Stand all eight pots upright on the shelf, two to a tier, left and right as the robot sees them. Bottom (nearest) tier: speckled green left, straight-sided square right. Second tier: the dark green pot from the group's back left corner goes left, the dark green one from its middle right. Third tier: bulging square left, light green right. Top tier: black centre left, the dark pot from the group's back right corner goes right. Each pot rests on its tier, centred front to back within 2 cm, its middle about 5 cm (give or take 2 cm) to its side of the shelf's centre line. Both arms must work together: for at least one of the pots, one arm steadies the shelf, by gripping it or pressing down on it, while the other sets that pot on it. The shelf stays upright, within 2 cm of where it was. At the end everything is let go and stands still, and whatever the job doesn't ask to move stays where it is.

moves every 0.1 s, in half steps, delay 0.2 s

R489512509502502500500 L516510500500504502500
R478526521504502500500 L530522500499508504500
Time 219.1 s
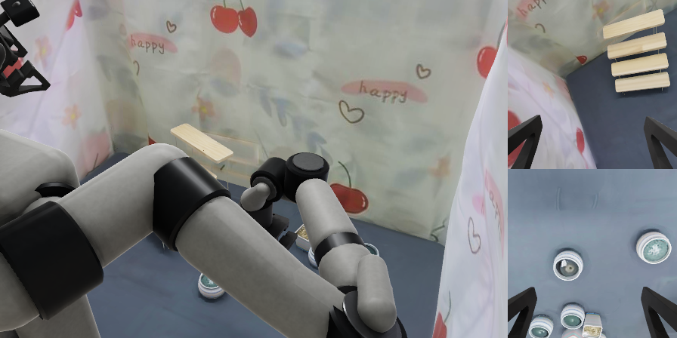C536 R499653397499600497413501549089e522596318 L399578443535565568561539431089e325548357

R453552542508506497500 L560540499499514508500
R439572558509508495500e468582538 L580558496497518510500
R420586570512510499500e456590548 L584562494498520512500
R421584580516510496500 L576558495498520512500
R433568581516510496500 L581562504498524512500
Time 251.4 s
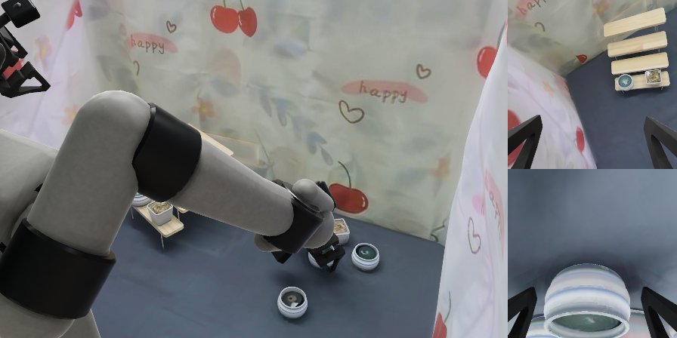C536 R539698441525596511458501591089e509598366 L399579443534565568561539431089e324551356

R500498502500500500460
R502498502500500500460
R502498502500500500460
R502498502502500500460
R500482500
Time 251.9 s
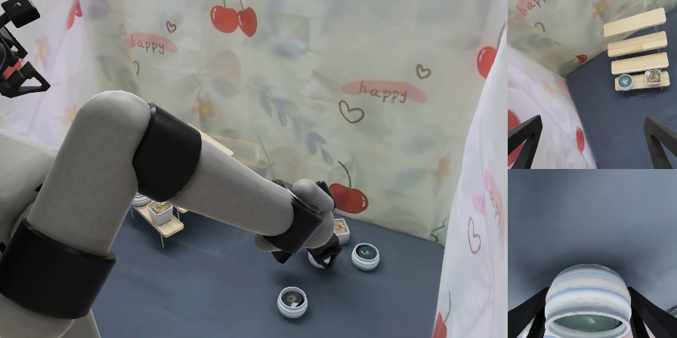C536 R539698441525596511457501591063e510597366 L399579443534565568561539431089e324551356

R498464498
R503440496
R515422494
R489418495
R459422497500500496490
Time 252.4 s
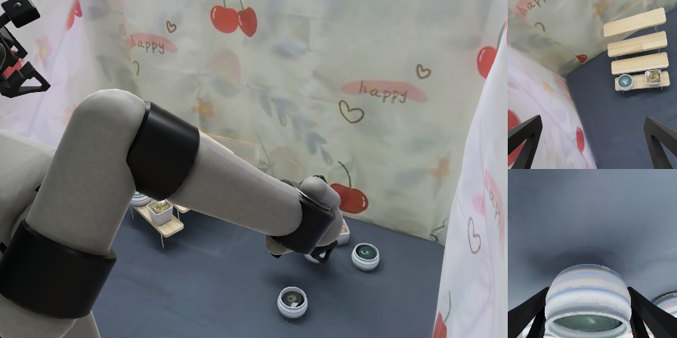C536 R536690441523597512456499590063e513593361 L399579443534565568561539431089e324551356

R411444499500494498490
R384458504500492500490
R371466504500492500490
R373462504500492498490e500504498
R374458508500492498490e497510504
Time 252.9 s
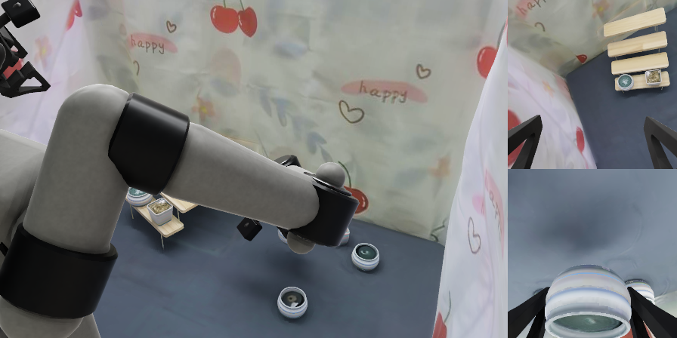C536 R513677440523596513451500587063e517585356 L399579443534565568561539431089e324551356

R372460508500492500490
R368464510500490500490
R365464513500488500490
R365460531502488500490
R365460537502488500490
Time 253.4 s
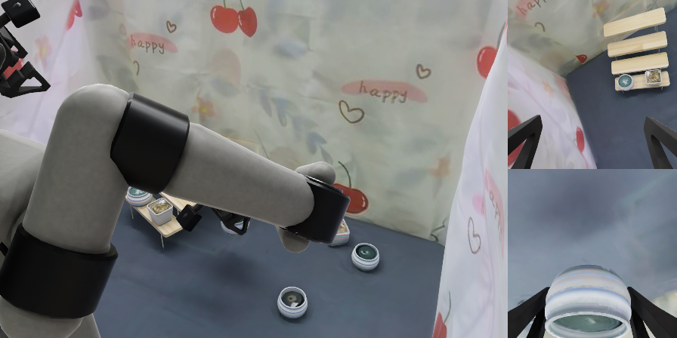C536 R481669441522597514444501583063e513588361 L399579443534565568561539431089e324551356

R375468552502488500490
R383474563502486500490
R418484571502490498490
R441488574502490500490
R466496555500494500490
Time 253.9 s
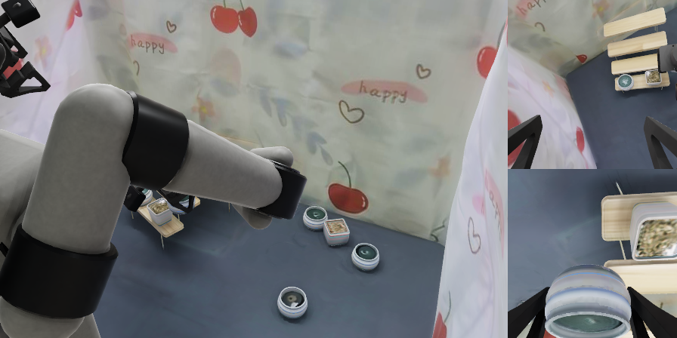C536 R453663454520596518436500576063e502591376 L399579443534565568561539431089e324551356

R476498537e468486532
R488500516e482484518
R493494507
R494492503
R494494503
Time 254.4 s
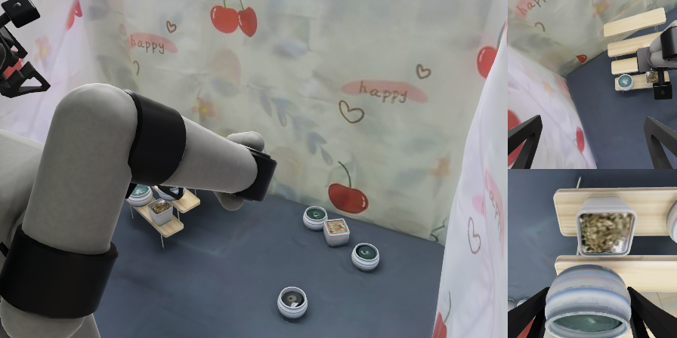C536 R449663462521596517434501575063e494591383 L399579443534565568561539431089e324551356

R496496502
R496496502
R498496502
R496496502
R498496502
R498496502
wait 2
R505508509
R512520517
R519532520
R518536518
R509530509
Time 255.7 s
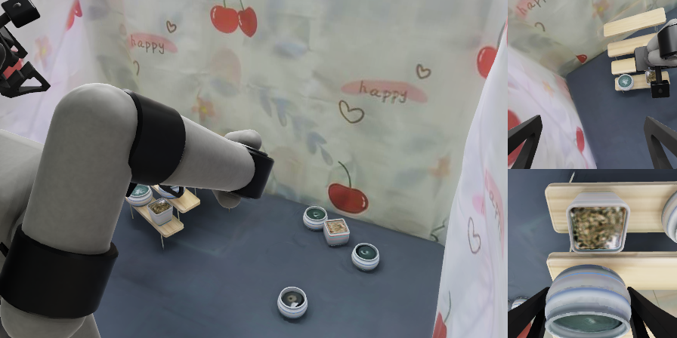C536 R450665465521596518434500575063e493591384 L399579443534565568561539431089e324551356

R500520504
R496510502
R494504503
hold
hold
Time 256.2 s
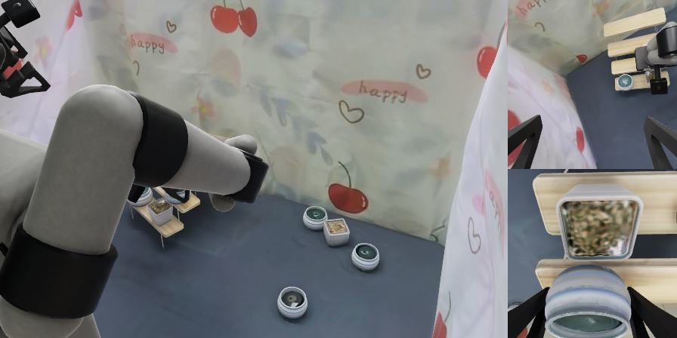C536 R452670466520596518434500575063e491593385 L399579443534565568561539431089e324551356

hold
R500500500500498500516
R500500500500498500516
R502500500500498500515
hold
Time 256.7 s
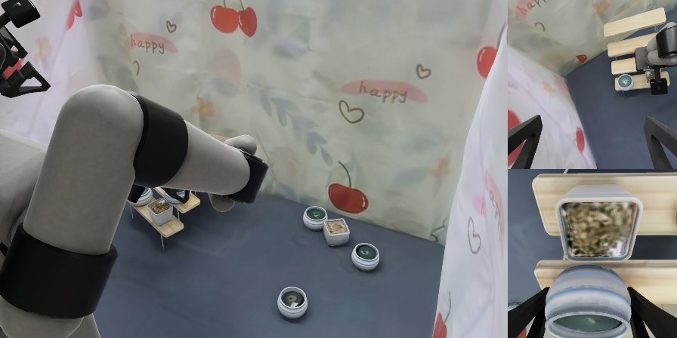C536 R451670466520596518433500575074e491593385 L399579443534565568561539431089e324551356

hold
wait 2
R496484497
R491468493
R484450488
R488442483500506498500
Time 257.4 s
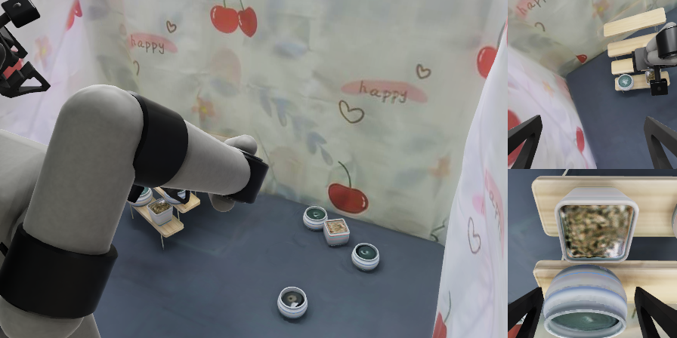C536 R449667466519596519432499573077e492592384 L399579443534565568561539431089e324551356

R500450480502510498500
R509460477506514499500
R533486472510524501500e532476478
R550506466514532500500e535484472
R562512464523540505500
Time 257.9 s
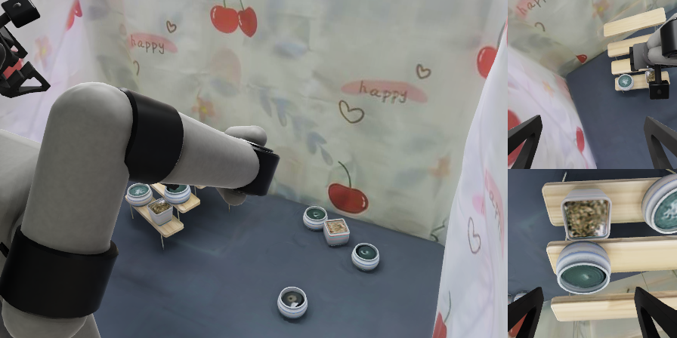C536 R448656462520595523439494579077e497589381 L399579443534565568561539431089e324551356

R570508463529546508500
R569514455528548515500
R571518453529548519500
R571516455529546523500
R571520453527544527500
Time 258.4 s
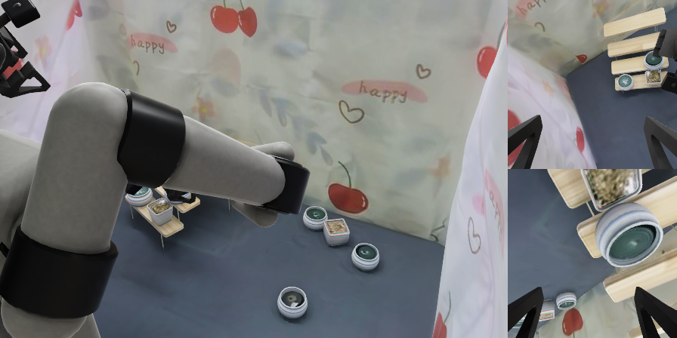C536 R463656454521590538474468591077e507591369 L399579443534565568561539431089e324551356

R573522455524544533500
R577520456523544537500
R575528452517542542500
R574534450512540545500
R573536457506536546500
